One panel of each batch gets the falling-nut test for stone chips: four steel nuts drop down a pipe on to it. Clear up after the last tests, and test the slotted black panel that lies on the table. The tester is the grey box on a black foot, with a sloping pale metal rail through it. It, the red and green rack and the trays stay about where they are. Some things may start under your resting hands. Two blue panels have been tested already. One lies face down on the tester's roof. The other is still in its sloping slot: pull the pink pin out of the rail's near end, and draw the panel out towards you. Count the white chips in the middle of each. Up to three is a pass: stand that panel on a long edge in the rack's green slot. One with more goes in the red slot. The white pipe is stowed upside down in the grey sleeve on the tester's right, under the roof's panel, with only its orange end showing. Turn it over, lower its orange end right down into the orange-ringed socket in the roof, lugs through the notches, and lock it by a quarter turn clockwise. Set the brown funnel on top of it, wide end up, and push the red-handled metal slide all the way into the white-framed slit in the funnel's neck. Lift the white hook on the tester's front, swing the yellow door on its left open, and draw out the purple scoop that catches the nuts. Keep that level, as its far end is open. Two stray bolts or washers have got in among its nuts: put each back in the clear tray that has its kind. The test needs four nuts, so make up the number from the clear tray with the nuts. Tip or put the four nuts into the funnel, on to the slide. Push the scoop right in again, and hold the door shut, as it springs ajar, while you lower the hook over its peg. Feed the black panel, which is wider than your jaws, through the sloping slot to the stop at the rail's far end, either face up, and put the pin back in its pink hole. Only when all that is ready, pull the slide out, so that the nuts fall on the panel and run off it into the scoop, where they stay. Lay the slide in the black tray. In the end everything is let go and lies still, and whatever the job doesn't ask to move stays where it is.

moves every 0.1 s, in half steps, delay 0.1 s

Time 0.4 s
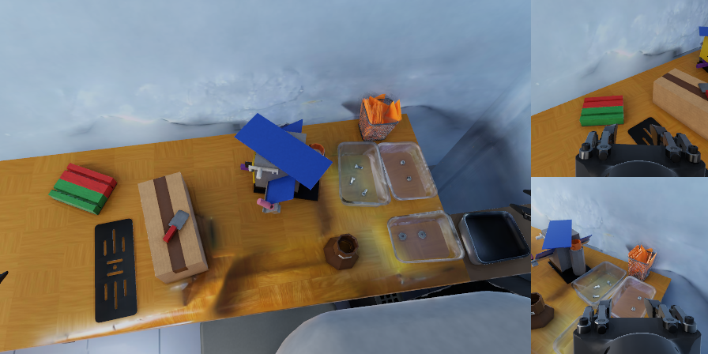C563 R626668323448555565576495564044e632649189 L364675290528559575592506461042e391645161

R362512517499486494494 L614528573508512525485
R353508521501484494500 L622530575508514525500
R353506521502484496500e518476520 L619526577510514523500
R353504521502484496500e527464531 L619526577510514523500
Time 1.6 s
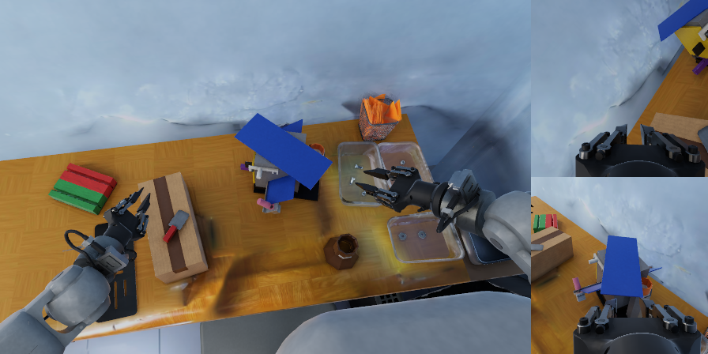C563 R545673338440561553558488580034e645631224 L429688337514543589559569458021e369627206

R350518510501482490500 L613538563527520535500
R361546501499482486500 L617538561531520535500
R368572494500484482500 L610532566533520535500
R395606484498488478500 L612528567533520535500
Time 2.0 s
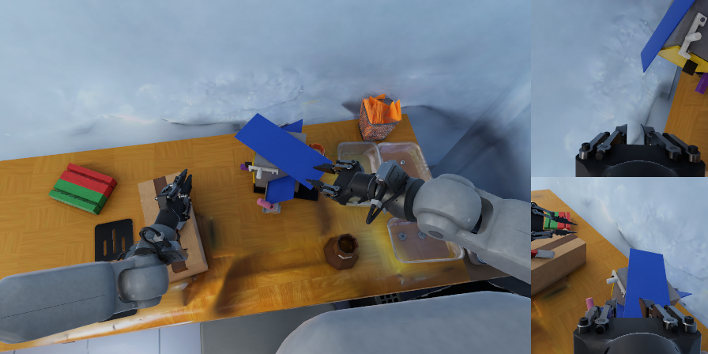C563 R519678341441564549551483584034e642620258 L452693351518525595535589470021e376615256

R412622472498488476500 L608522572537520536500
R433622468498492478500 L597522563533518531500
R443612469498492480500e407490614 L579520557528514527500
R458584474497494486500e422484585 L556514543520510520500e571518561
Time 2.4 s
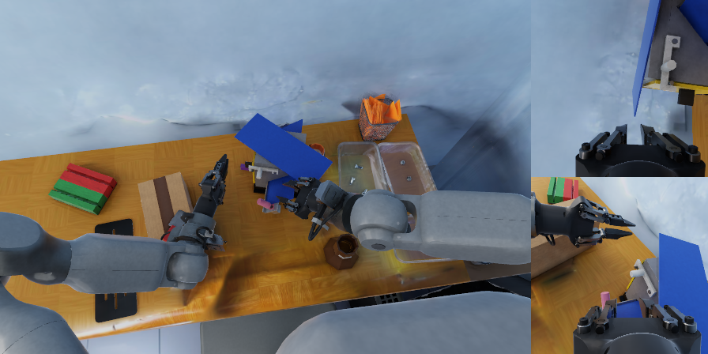C563 R504699339449572547545475586034e627615285 L473697364527507596509599490021e393625281

R473560483499496488500 L541508532517508514500e560506548
R485526493501498494500 L517506516507504509500
R493512493 L501504506
L498504502
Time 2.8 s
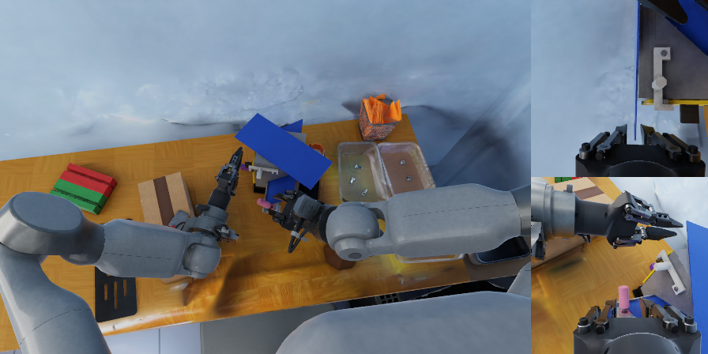C563 R499708337453575546541473587034e617614296 L481698369532500595501600499021e403627289

hold
hold
R491514505 L502500518
R485524511 L507500537
R478532516 L509496553
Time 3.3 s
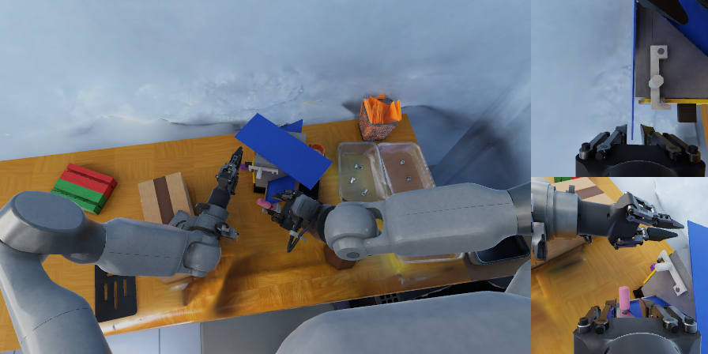C563 R498710337453575546541473587034e615615298 L481699371532501595501600498021e404627289

R474534518e457494532 L509496559
R477530514e457490530 L507496551e536482523
R483526512 L504496543e536480523
R491512509 L504496522
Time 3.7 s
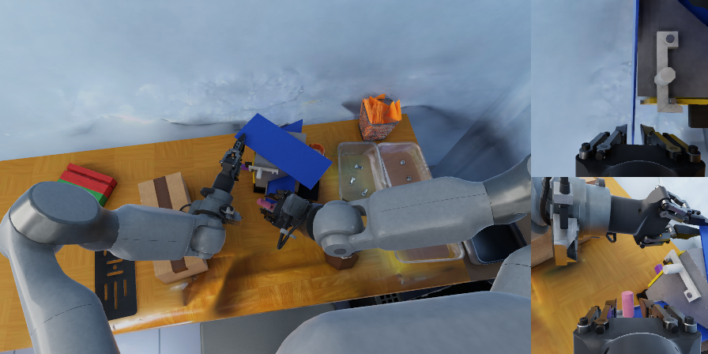C563 R493716340452575546541473587034e609615303 L483699381531501595501600498021e409626293

R498506502 L497498510
hold
hold
hold
R498500500500498500465 L500500500500502500479
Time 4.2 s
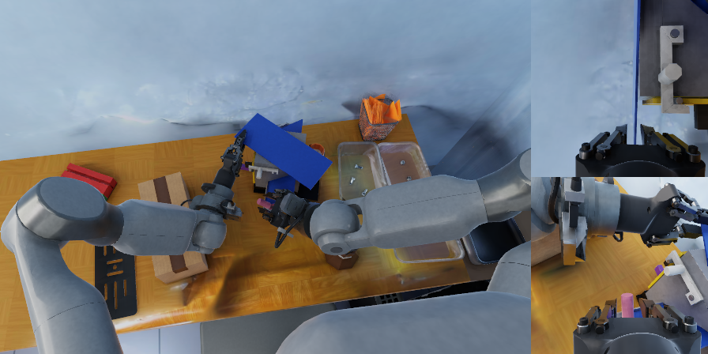C563 R493717341453575546541473587034e607615304 L483699383531501595501600499021e411625294

R498500500500498500465 L500500500500502500479
R500500502500500500477 L500498500500500502488
R502500500500500500484
R502500500500500500484
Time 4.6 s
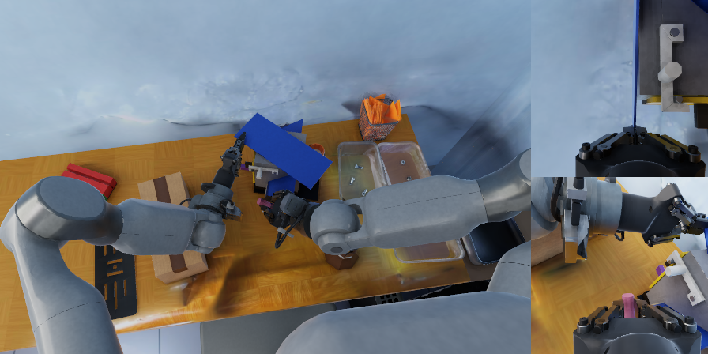C563 R493717341452575545541473587016e607615304 L483699383532501595500600499003e411624294

R500500500500500500484
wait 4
R492490503 L498478500
R484482505 L494456499496500502498
R473472506 L472452497481496510498
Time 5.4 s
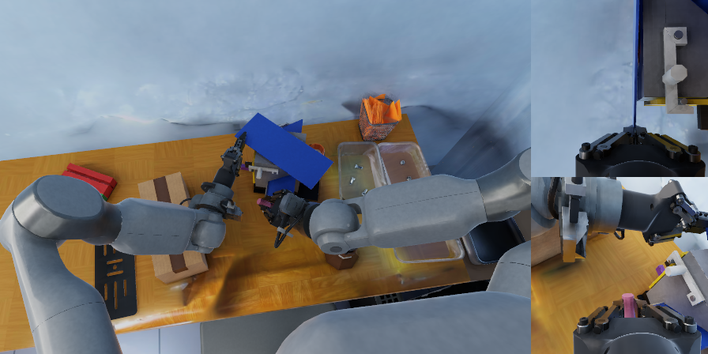C563 R493717341453576545541473587016e606615304 L483697382532503595500600497003e411620294

R465462507 L453460492466492519498
R472444497498502500490e477454508 L443458489460490524498e505338464
R497444484491508493490e482436500 L441456489457492526498e526328456
R524474454481512486490 L443452489455494528498
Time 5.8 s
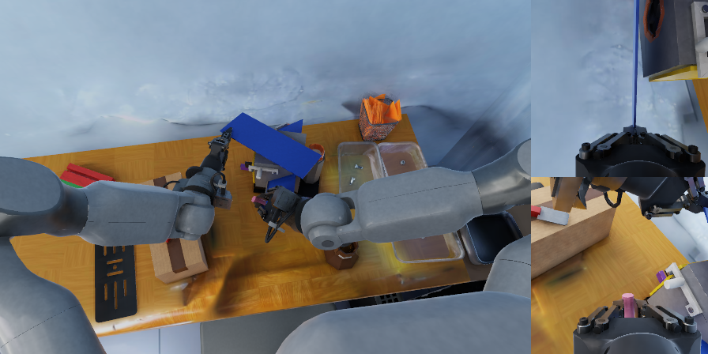C563 R490711340456578543543476587016e603611306 L473691381524532592487595471003e410596288

R547512428473516483490 L437452490455490528498
R559540407468520481490 L438450492457490528498
R561546403466522479490e467462509 L438452494457490528498
R561548401464520477490e457456512 L434450500457490528498
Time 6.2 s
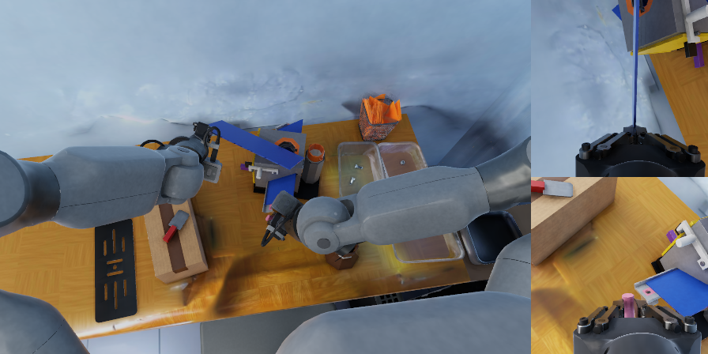C563 R500716325472591530553489584016e601605306 L461684377508566575472574438003e418569278

R567548410466518475490 L434448502457490528498
R558556419472516479490 L433448504457490528498e535478495
R549566426475516484490e462506519 L435450504459490528498e521502512
R533568447481510488490e460512520 L445456507464490523498
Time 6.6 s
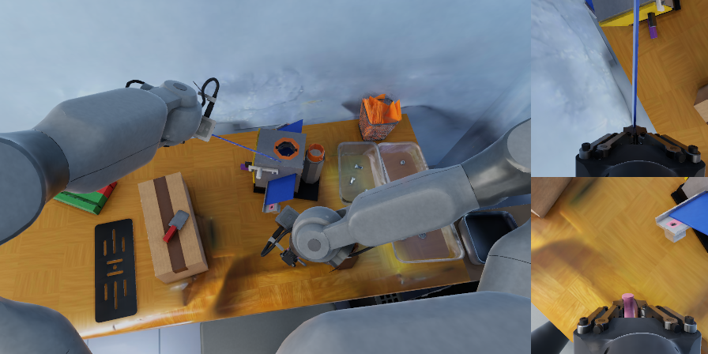C563 R512727307489599511563499577016e594602308 L447677374487587547464541416003e429559274

R519562472491502491490 L453464506466492521498
R507552489 L461474508476494516498e505528531
R503542490 L471482509485494511498e482532524
R500522496 L489494505494496503498
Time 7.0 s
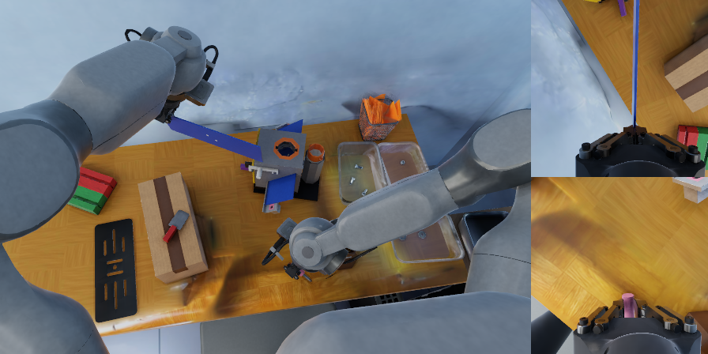C563 R515738302494600505565500576016e588605312 L438671373472592526465515408003e433562278

R500508498e490496503 L501496508
Re492492501 L500500502
R500498504
R500498504
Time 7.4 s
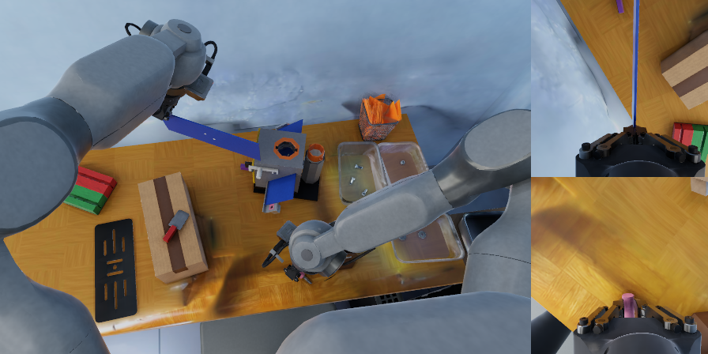C563 R516740301494600504565501576016e587606312 L438670374471593524466514407003e432564280

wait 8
R498500500500502500514
R498500500500502500514
R500500500500500500512
hold
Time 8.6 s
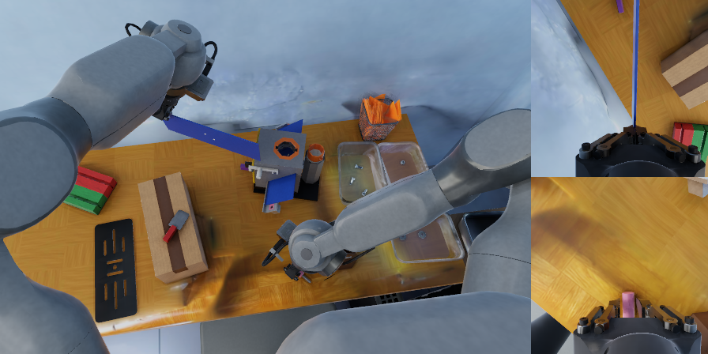C563 R516740301494600505566500575027e587606312 L438670374471593525466514407003e432564280

hold
hold
hold
hold
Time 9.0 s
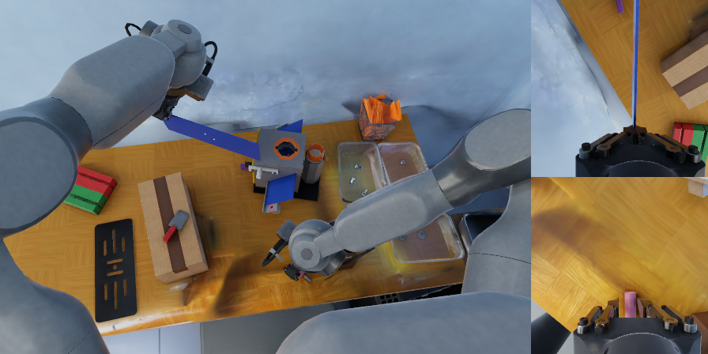C563 R516740301494600505566500575029e587606312 L438670374471593525466514407003e432564280

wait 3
R500478498 L478504498498502500498
R502456496 L456510496
R501440512508486503500 L419520489496500500498e434522492
R502438526514470503500 L399526483494502501498e421528489
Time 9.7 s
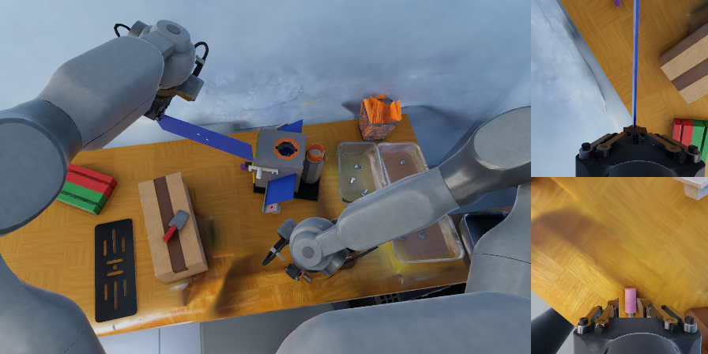C563 R516735301494600505564500577029e588602311 L431671374471593525464513408003e428565279

R501446536520460506500e513428471 L381532479492502499498
R502454542524454506500e509426469 L377532479492504501498
R510458543526452502500 L365532480492502501498
R508458541524452504500 L367532480492502501498
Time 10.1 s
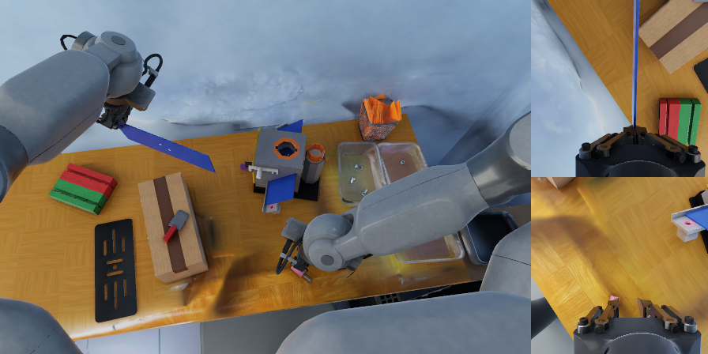C563 R515725308487598516538490592029e592590305 L407676370471593521462509408003e413570276

R506460541524452506500e520436458 L365530484494502501498e437540484
R510462543524454506500e508426455 L365530482494502501498e439544484
R514462543526452502500 L367534482494500499498
R512466543524454502500 L369536484494502501498
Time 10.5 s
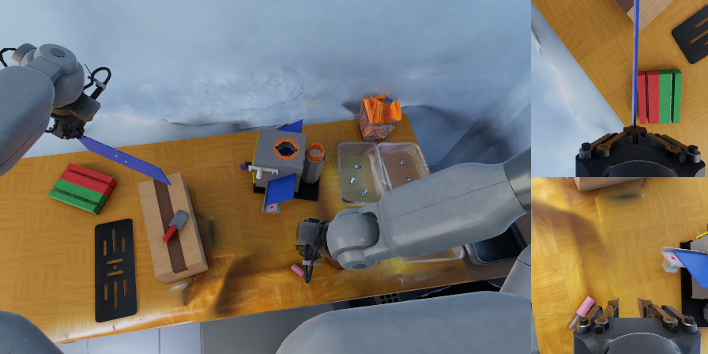C563 R515717316474593526504474597029e596580297 L380683367471594517459504409003e402578273

R510470541524454504500e516458459 L369548482494498501498
R510472545524454504500e516464461 L373558480496496502498
R514476545524454502500 L383574481498494502498
R512476549524454504500 L391586482498490502498
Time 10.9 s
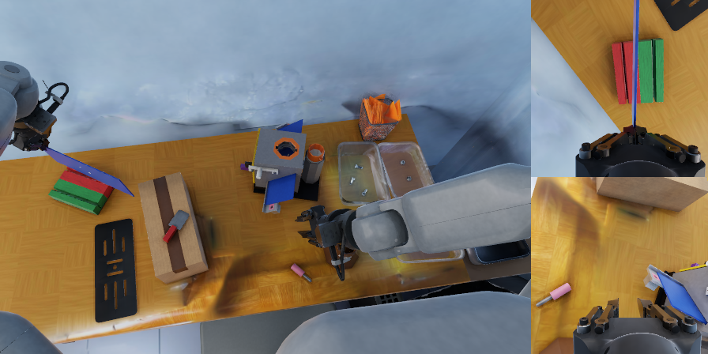C563 R515711323461587529471458586029e600573290 L355693364471594514460501409003e396588274

R514480547524454504500 L409586484498490502498e482584520
R514482549526456504500 L419576487498492502498e484582517
R514488547524456504500e525512490 L444556493500494500498
R512488549524454504500e526520496 L460538494
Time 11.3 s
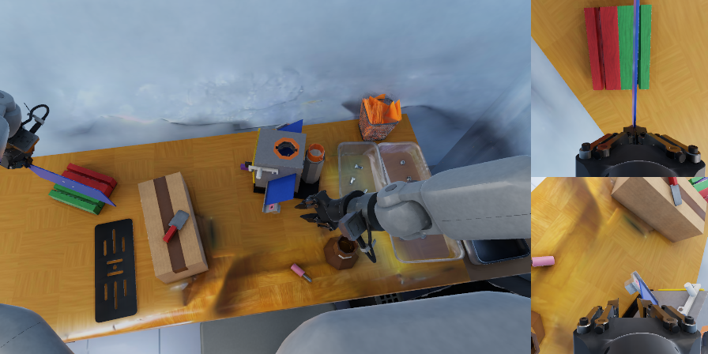C563 R515707330447580527445443561029e603571286 L338709361469594511465500406003e392603277

R511490551524456504500 L482516498
R510492549524456506500 L494506499
R508494541520460504500
R510496539518466504500
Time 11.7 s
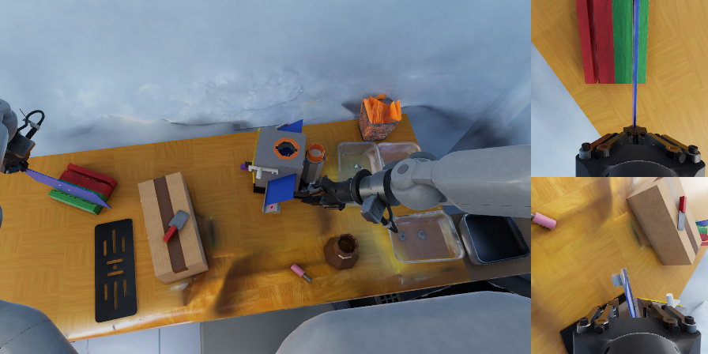C563 R516704338436574520432433529029e606575287 L334712360468594511466500406003e392607278

R505496529514474503500e513526509
R506500523508484503500e513524507
R499498510504492502500
R499500506
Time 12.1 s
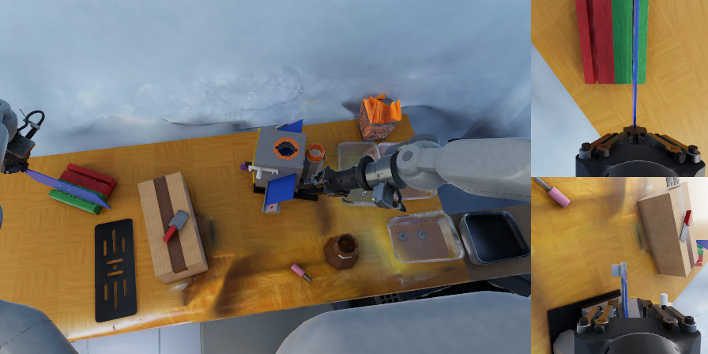C563 R518703342432571515429430511029e608578289 L334713360469594511466500406003e392608278

hold
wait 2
L502504498500498502498
L504508496
L507510495502498504498
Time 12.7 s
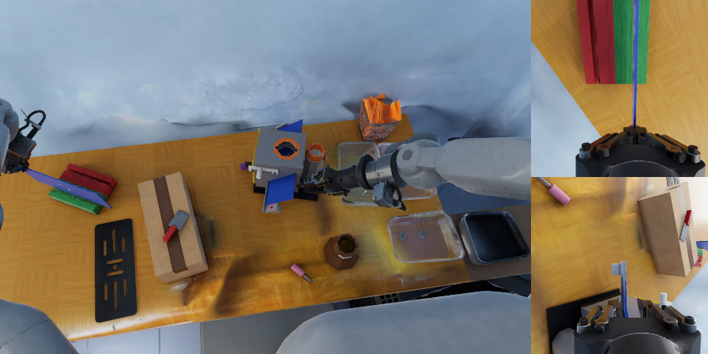C563 R518703343431571515430430511029e608579289 L334713361468594511467500406003e392607278

L503508494
L503508492502500504498
L499506492501498506498
L501504492
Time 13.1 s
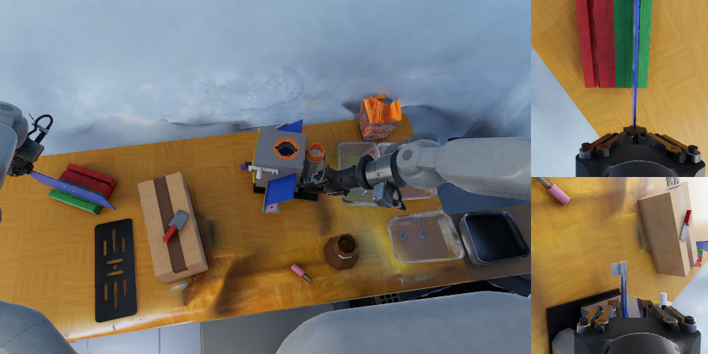C563 R518703343431571515430430511029e608579289 L335715360465593512467500405003e392606278

L500504496
L496506500
L496508500
L496512498
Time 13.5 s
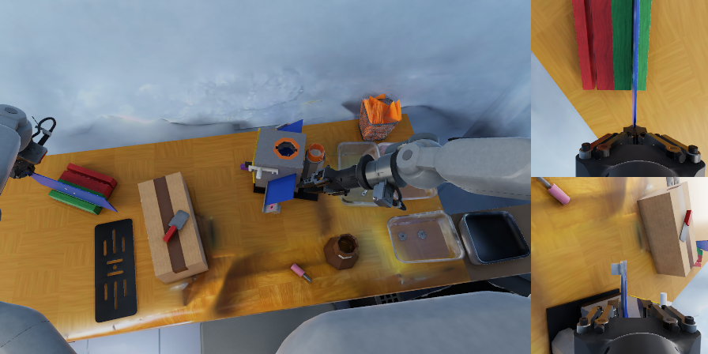C563 R518703343431571515430430511029e608579289 L336717359464593512468500405003e392606278

L498510500
L498510500
L498510500
L498510500
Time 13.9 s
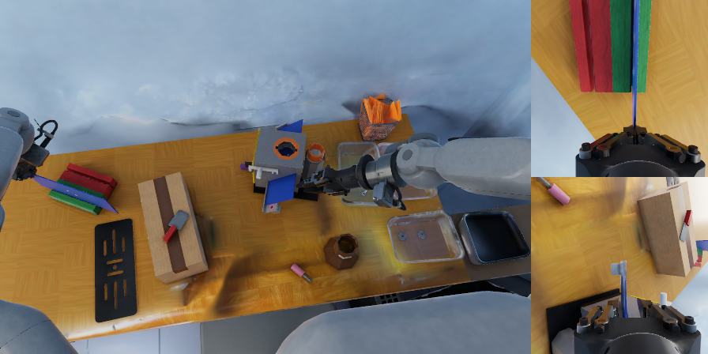C563 R518703343431571515430430511029e608579289 L336719359464593512468500405003e392608278

L498510500
L498510502
L498510500
L500512500
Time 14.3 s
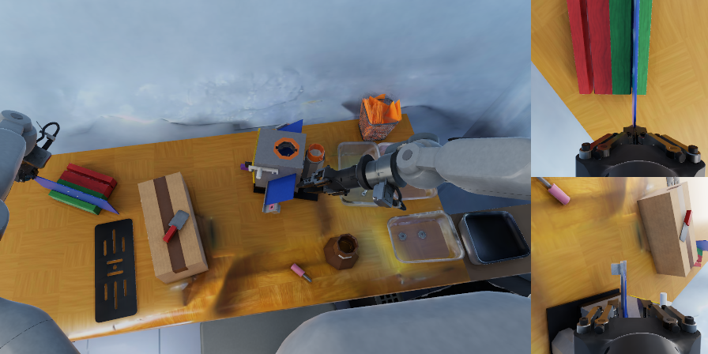C563 R518703343431571515430430511029e608579289 L335721359464593512468500405003e392609279

L498512500
L498508500
L500500500
L500500500
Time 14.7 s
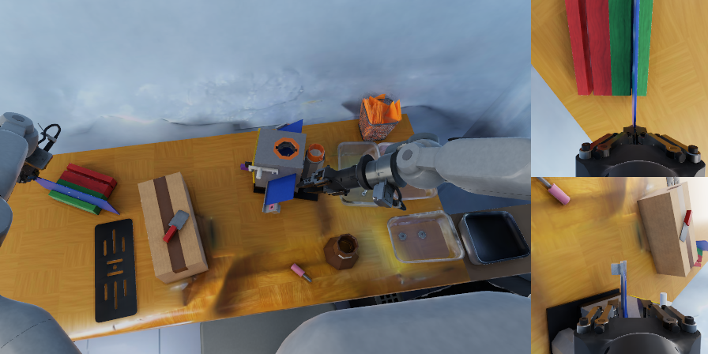C563 R518703343431571515430430511029e608579289 L335722359464593512468500405003e393610279

hold
hold
R490512501496496500492 L500500500500500500520
R478524502492492501492 L500500500500500500520
R469534505488488501494 L500500500500500500517
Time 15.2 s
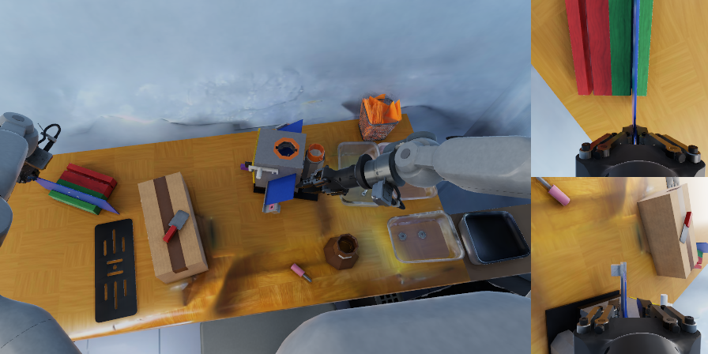C563 R516704343431571512430430511025e607580291 L335722359464593512468500405012e393610279

R467540505486488501500
R471536505490490501500
R476532502492490501500
R486518501496494500500
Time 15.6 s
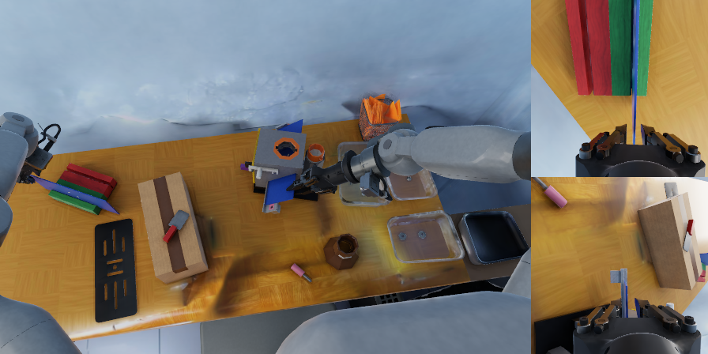C563 R510711344429571501430430511022e600586299 L335722359464593512468500405022e393610279

R494508503
hold
hold
hold
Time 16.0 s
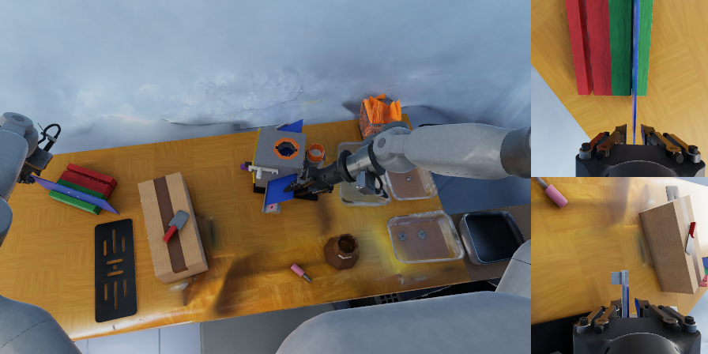C563 R509712344429571498429430510022e598587301 L335722359464593512468500405022e393610279

R500500500500500500478
R500500500500500500478
R500500500500500500487
hold
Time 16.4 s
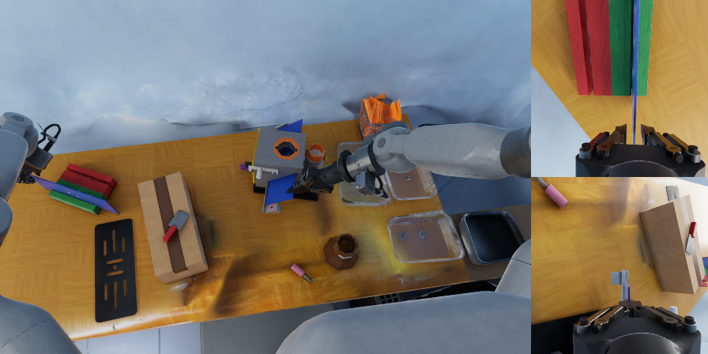C563 R509712344429571498429430510002e598587301 L335722359464593512468500405022e392610279

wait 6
R499498484 L508480497
R497496468 L514460495
R493496445 L530440485504504496500
R492496439 L543434472507508493500
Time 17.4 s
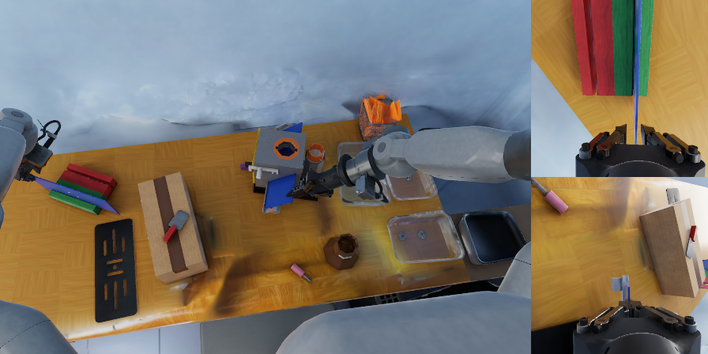C563 R509712340430571499429430510003e599586300 L338717359465593513467501405022e391605276

R490496433 L573456448516518481500
R490496433 L599480433523530472500
R490496433e530498481 L611498412523532466500
R490496433e532502481 L618494418525534464500e424522318
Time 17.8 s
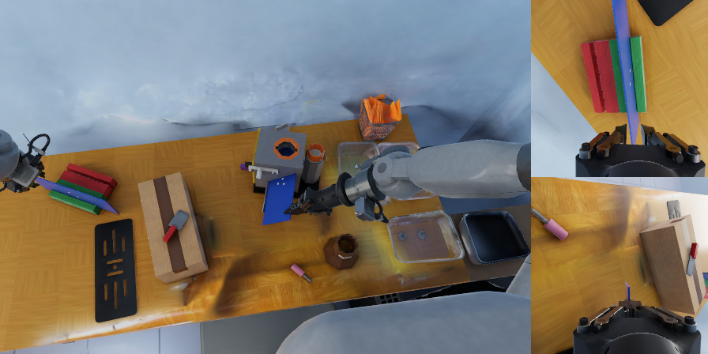C563 R507712328430571499429430510003e602584297 L351709349480594529455518413022e380593253

R488496433 L620488423527534464500e433562313
R488496431 L617488424527532464500
R488496433 L619484429527532464500
R490496433 L619480433530532463500
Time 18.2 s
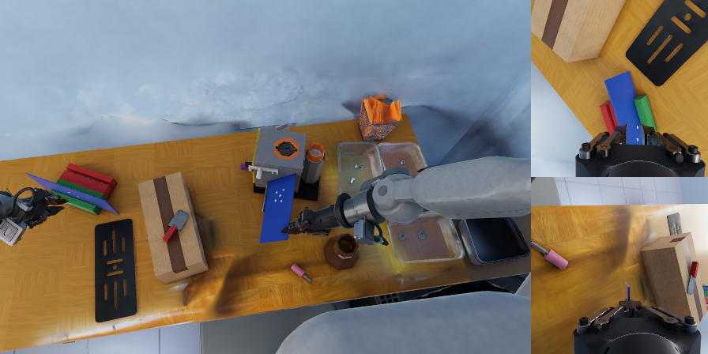C563 R505712315430571499429430510003e606584294 L371707332510588546444544430022e369602219

R490496433e525508486 L629470432532532461500e525414450
R490496433e527512486 L627470407528530458500e531396469
R486494430 L617468404522524460500e528420476
R487494428 L608468418518518461500
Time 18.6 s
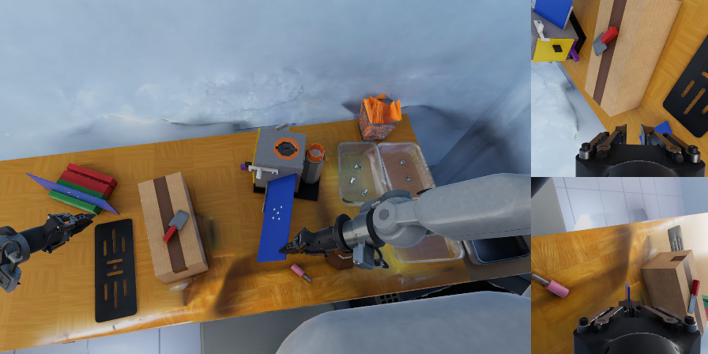C563 R503712303430571499429430510003e610585292 L395700319543569559448572454022e371595206

R481472426497498506497 L607456433517514463500
R473450425495498512497 L604452439515512463500
R461414442493496531497e563520450 L604444443514510461500
R454390458491496549497e584544441 L601442445512506461500e510478503
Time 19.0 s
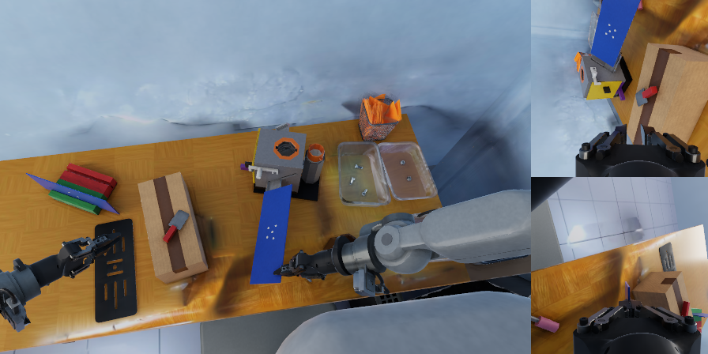C563 R498705288425566496434426511003e613586289 L416690306565546561466589469022e374588203

R432400494491502557497 L589448452511506467500e507480509
R411422508491502557497 L581460453509506471500
R396450515493500556497 L559472467506504478500
R386464514493500556497e437628597 L544478476503504484500
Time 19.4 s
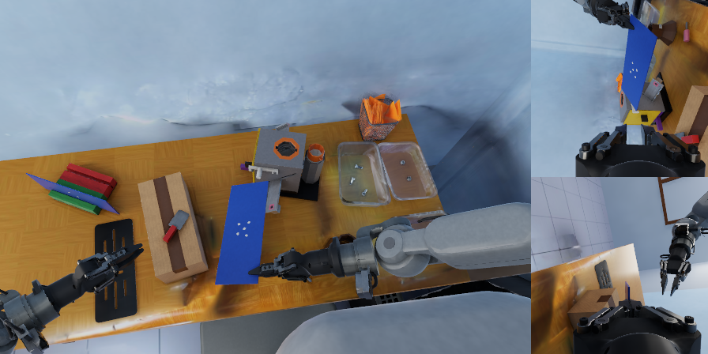C563 R483685287405531493468406514003e620599289 L432680297575525561487596477022e375585204

R393474508491498549497e426628586 L523486490503502492500
R401478503492498543497 L511496495
R426484501495498532497 L504500500
R446490497496498522497
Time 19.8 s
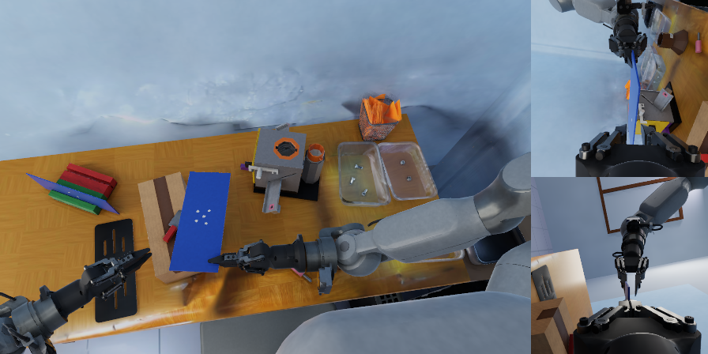C563 R464678291400498493501402518003e607620304 L436677295577521560491597478022e375585204

R474496500497500512497
R490500497
hold
hold
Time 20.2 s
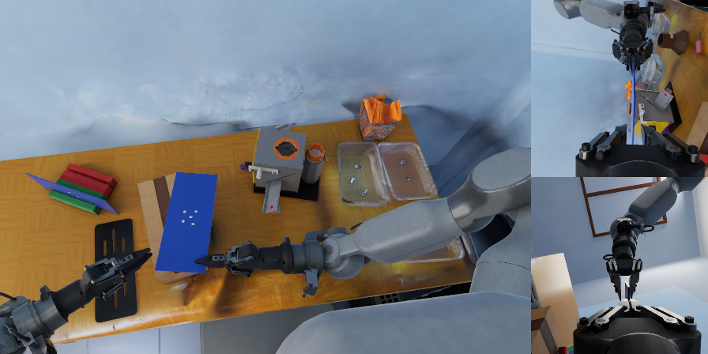C563 R459678291401490493508402519003e601627307 L436677295577520560491597478022e375586204

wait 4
L515504509
L528508519
L540506526
L543508530
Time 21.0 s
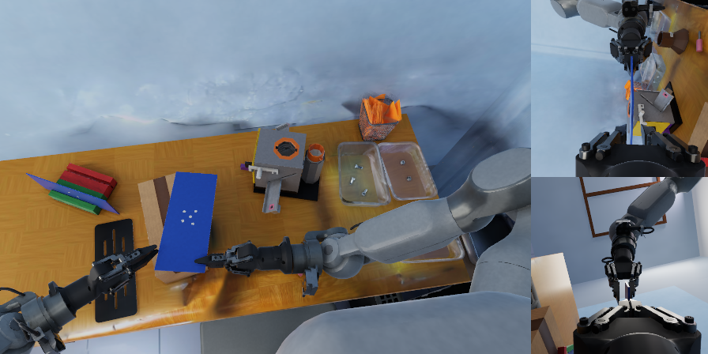C563 R459678291401490493508402519003e601627307 L440679298577521560491597479022e374589204

L540508528
L534506523
L517502512
L506498503
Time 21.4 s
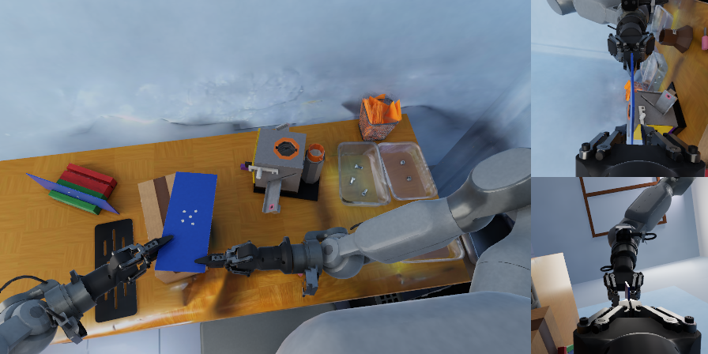C563 R459678291401490493508402519003e601627307 L447680303577520560491597479022e371596204

hold
hold
L500502500498500500478
L500502498498500500478
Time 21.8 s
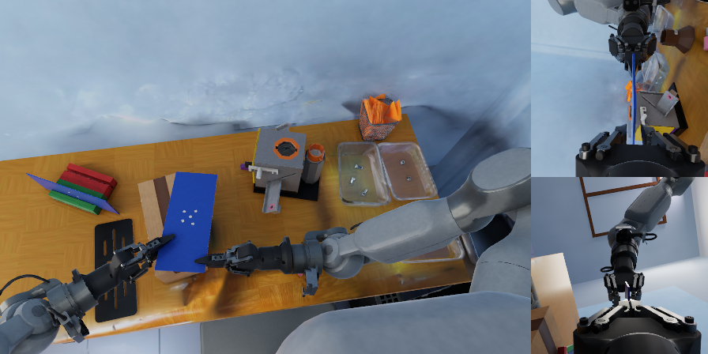C563 R459678291401490493508402519003e601627307 L447680303577520560491597479018e371596204

L500500498500500500487
hold
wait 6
R500500500500500500519
R500500500500500500519
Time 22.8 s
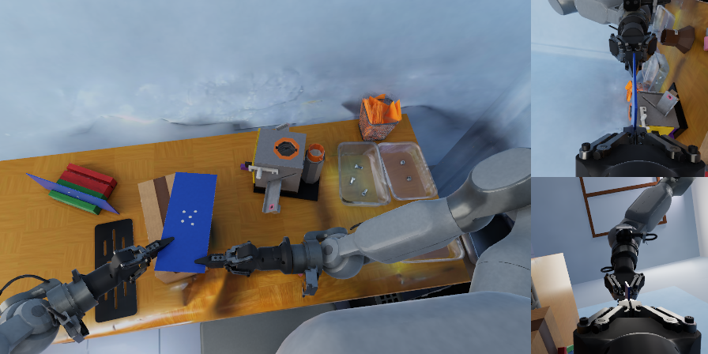C563 R459678291401490493509402519004e601627307 L447680303577520560491597479003e371596205

R500500500500500498516
R500502500500500498505
hold
hold
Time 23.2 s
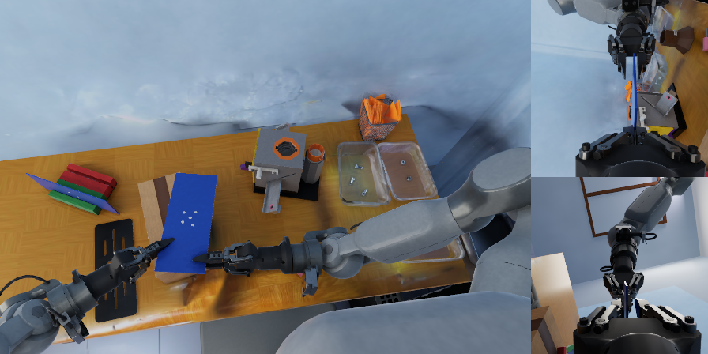C563 R459677291401490493508402519021e602627307 L448680303577520560491597478003e371596205

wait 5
R520502502 L476498502
R538504501 L453496504
R564510504 L423504527495492516498
R578514503502502500500 L407508546489488527498
R570548484513508493500 L400504565488484539498
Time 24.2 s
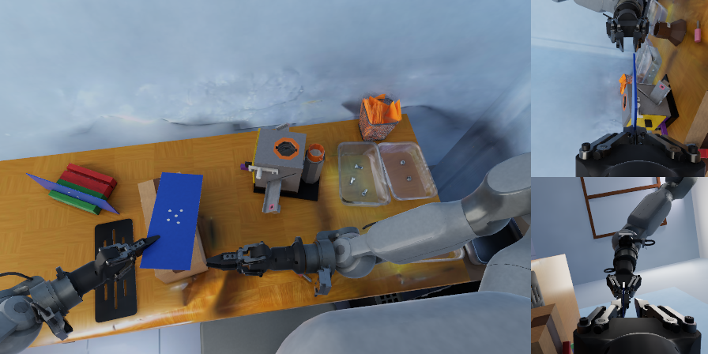C563 R468679290401490492508402519021e607626304 L437681306574527561486596474003e373592204

R556576463521512488500 L397508577486480547498e523444514
R541580448517510488500e531542473 L398504581485480549498e520448524
R535574451515508489500e524544476 L401510577483480549498
R525552464511508493500 L402510579483478549498
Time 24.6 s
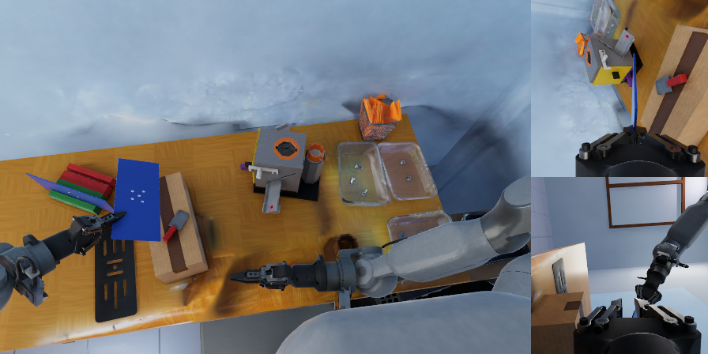C563 R478692284400498498502400503021e614629298 L416684321551556565461583460003e376582207

R517540471507506495500 L402508579484480547498
R508518483 L410512578484478547498
R503508490 L413518576482476547498
L431528570480476542498
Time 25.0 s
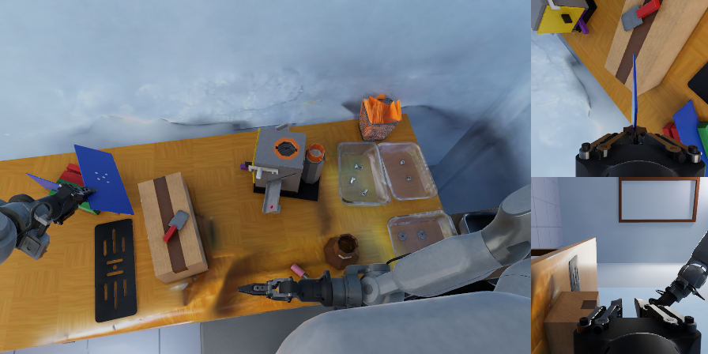C563 R481698280400501502499400498021e616633297 L396687336516577562444559442003e378578219

L435534568482472543498
L450546562480470542498
L461554557480470540498
L471562554480468540498e569528663
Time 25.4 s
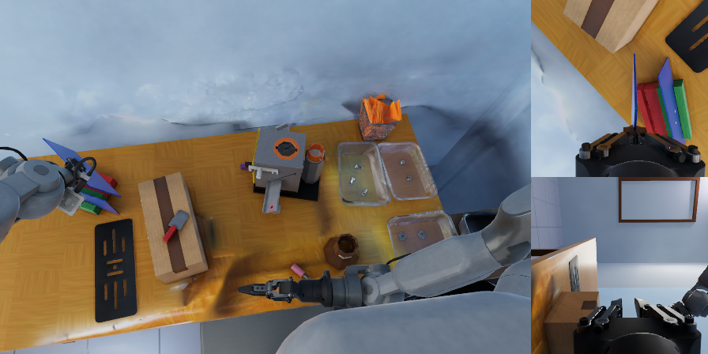C563 R481698280400501502499400499021e616633296 L383694349478584550445531423003e387575247

L475566550480466538498e579550662
L483560549485470533498
L480550544487474531498
L481536532490480523498
